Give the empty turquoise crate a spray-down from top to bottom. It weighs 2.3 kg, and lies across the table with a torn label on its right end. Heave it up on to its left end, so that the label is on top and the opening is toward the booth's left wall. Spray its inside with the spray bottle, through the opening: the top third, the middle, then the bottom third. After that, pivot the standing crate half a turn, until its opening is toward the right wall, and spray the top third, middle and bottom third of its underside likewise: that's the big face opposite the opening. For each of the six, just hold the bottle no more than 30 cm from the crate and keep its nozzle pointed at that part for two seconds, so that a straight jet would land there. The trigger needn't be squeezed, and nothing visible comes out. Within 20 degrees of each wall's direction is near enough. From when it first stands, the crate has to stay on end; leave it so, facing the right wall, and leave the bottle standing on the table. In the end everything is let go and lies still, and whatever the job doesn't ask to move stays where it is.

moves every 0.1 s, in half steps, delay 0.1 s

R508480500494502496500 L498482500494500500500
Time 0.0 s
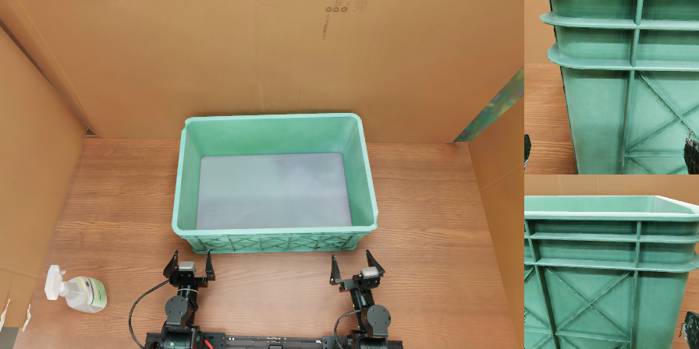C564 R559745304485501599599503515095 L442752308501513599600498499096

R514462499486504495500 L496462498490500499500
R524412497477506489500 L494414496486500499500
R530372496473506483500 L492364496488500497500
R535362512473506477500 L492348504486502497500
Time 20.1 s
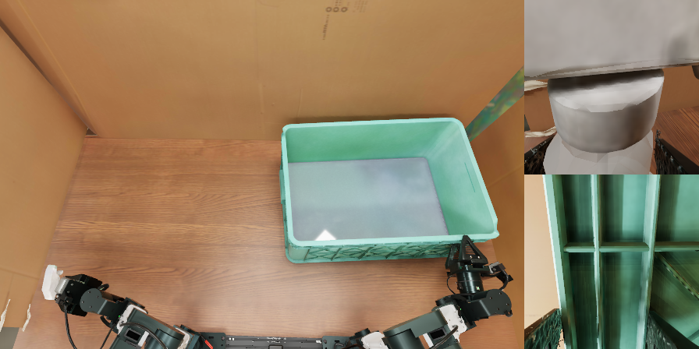C564 R636736312504502600498600498046 L347752283406517529529500596059

R496454496501500484490 L502446498504500508490
R490446497503500482490 L500438498507500510490
R486440497505498480490 L498430500507500512490
R488442495505498480490 L498434502507500514490
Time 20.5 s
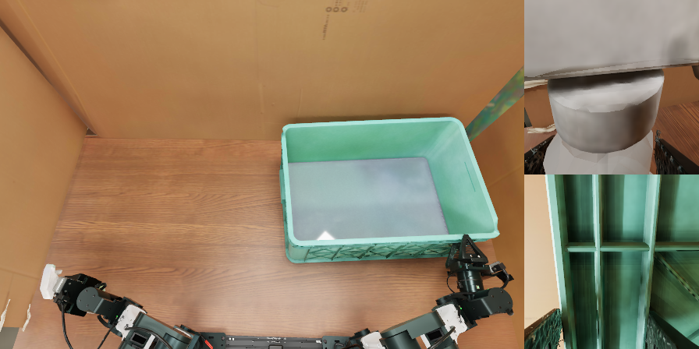C564 R636736313506504600499600496046 L347750282406519529529501596059

R488442495507498482490 L498444500507500514490
R488442495507496482490 L500456500507500512490
R488444495507496482490 L502462500507500510490
R488442495507496482490 L502462500507500510490
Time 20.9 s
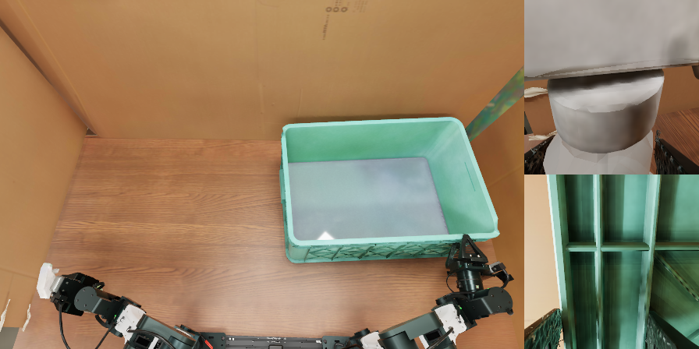C564 R636736313507505600499600496046 L347748283406518529529501596059

R488442495507496482490 L500462498507500510490
R488444495507496482490 L500466500505500510490
R490448497507494484490 L500478502504500506490
R490450497507494484490 L500488500
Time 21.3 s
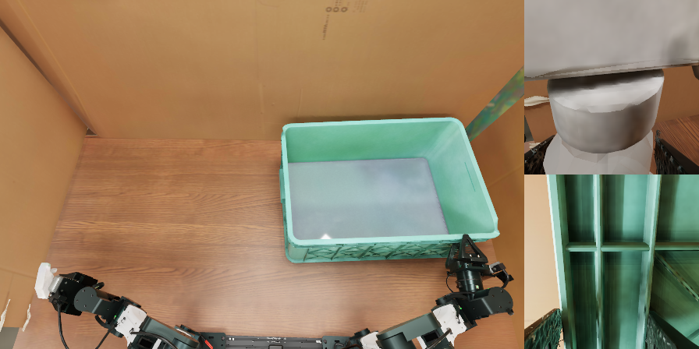C564 R635735312507505600499600495046 L347744282405514529529500596059

R492456498507496484490 L498494500
R496464500505496486490 L498496500
R500474502503498488490
R506482502502500492490
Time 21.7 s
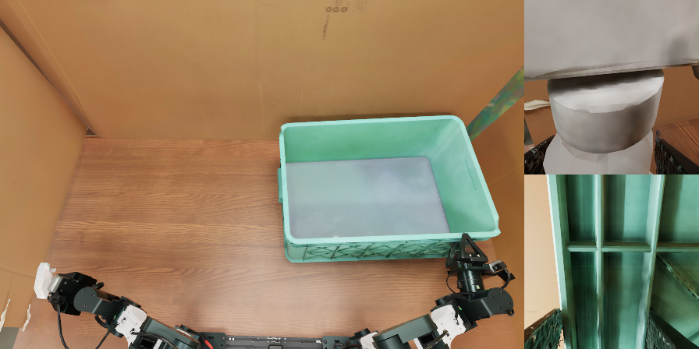C564 R633731312504502600503600498046 L347743283405513529529499596059

R506488502502502492490
R506490500502502494490
R506494500
R506496498
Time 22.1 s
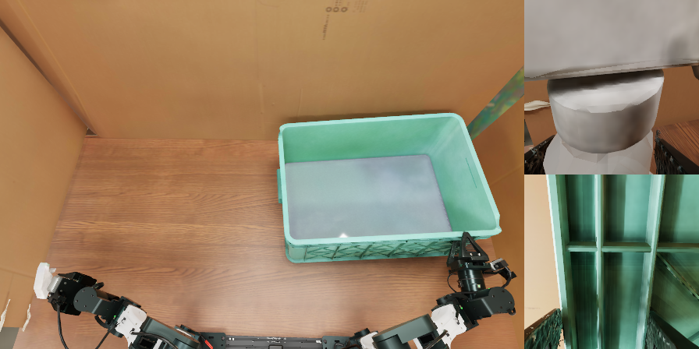C564 R633730313503502600504600498046 L347743283405513529529499596059

R506496498
R506498500
R506498498
R498484498500502494490
R490472499499502490490
R476448499501502484490
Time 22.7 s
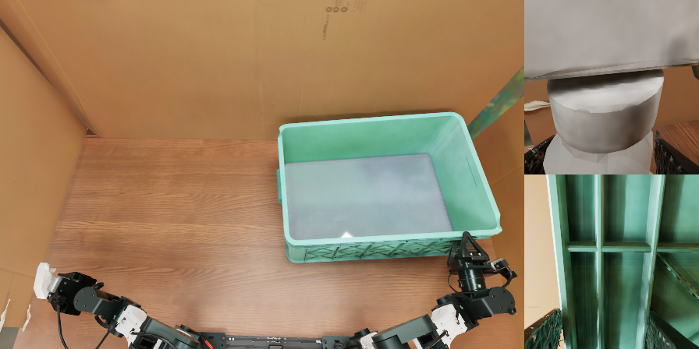C564 R633728313503502600505600498046 L347743283405513529529499596059

R464430500503502478490
R470442502503502482490
R466442502501502480490
R464444502499502482490
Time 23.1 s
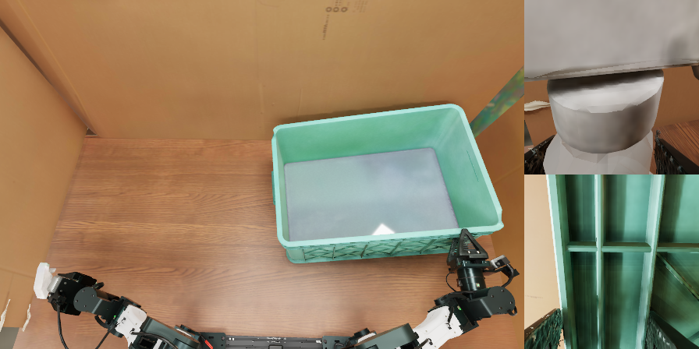C564 R626717312502500600516599500046 L347743283405513529529499596059

R460444500499504482490
R470458504501502484490
R468450504501502480490
R460444506501502480490
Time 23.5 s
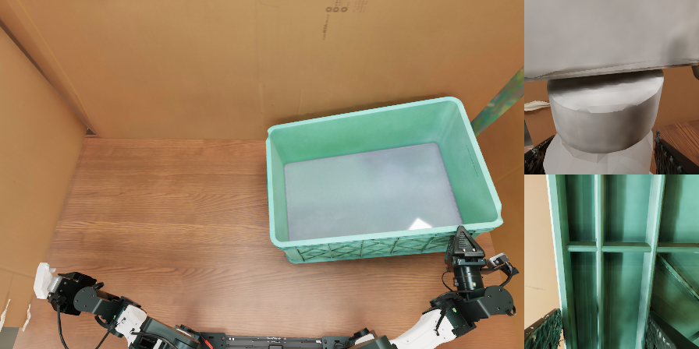C564 R620709312503500600523597499046 L347743283405513529529499596059

R452438505501504478490
R466452504501504480490
R462452506503502480490
R458452506501502480490
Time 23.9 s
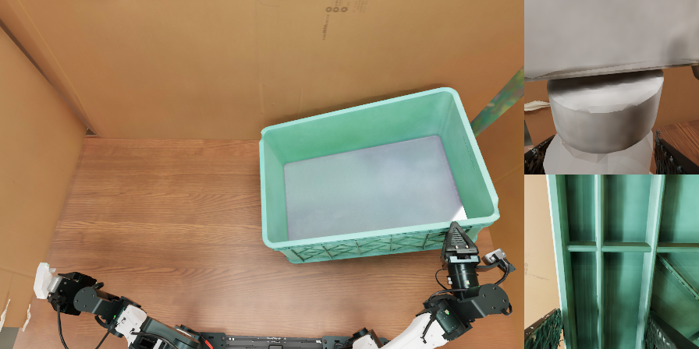C564 R611700311502499600533594500046 L347743283405513529529499596059

R452448505499504480490
R466462506499504484490
R462460508501502480490
R454456508501502478490
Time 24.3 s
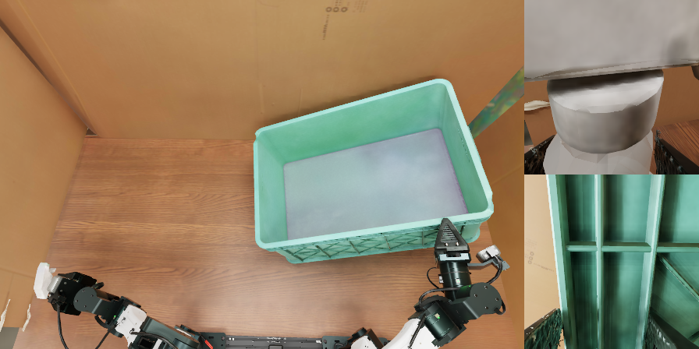C564 R603692311503499600540592500046 L347743283405513529529499596059

R444452507501502478490
R460464508501502480490
R458464510501500480490
R452464511501502480490
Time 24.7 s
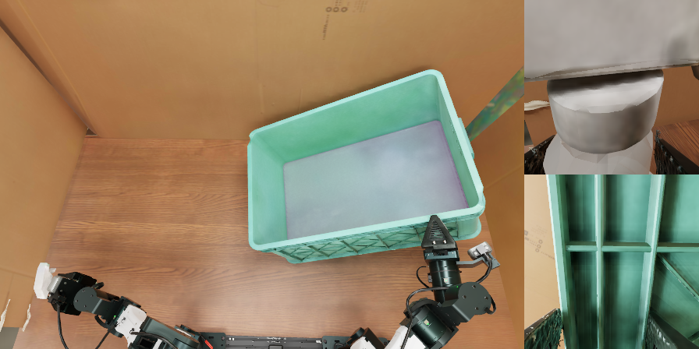C564 R592684310502498600549587500046 L347743283405513529529499596059

R442462509499502478490
R458472510499502482490
R457474514499500480490
R449472515499502478490
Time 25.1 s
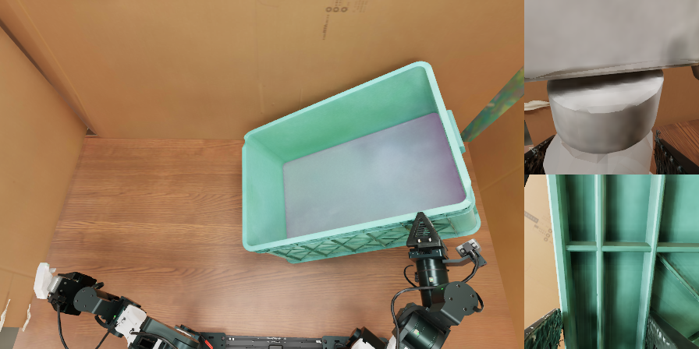C564 R583678310503498600556583500046 L347743283405513529529499596059

R437468513499502476490
R459480514499502480490
R457484516499500480490
R449482517497502480490
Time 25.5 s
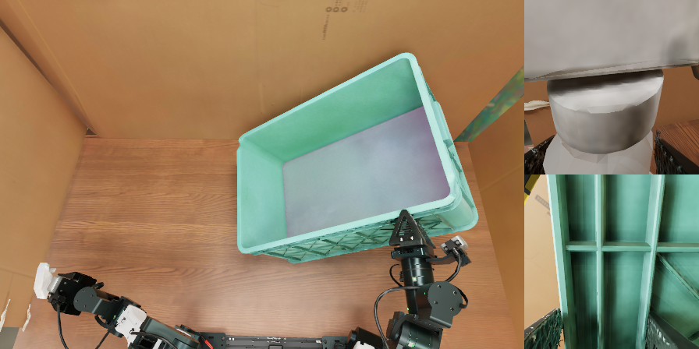C564 R573673309502497600563577501046 L347743283405513529529499596059

R447482519497502478490
R439482519497500476490 L498488500
R431482522497500472490 L496478500
R441486521497500474490 L496474502
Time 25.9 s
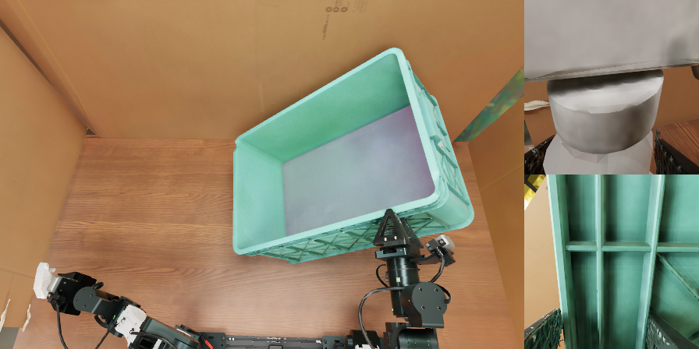C564 R564669308502496600569573502046 L346743283405515529529499596059

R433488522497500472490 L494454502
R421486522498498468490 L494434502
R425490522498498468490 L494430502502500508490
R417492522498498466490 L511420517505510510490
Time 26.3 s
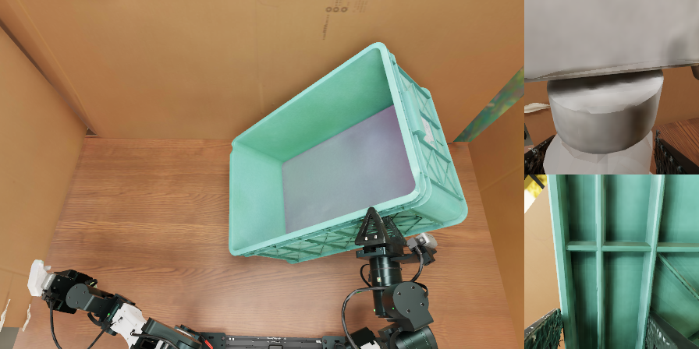C564 R554665308501496600574567502046 L344738284406516529529500596059

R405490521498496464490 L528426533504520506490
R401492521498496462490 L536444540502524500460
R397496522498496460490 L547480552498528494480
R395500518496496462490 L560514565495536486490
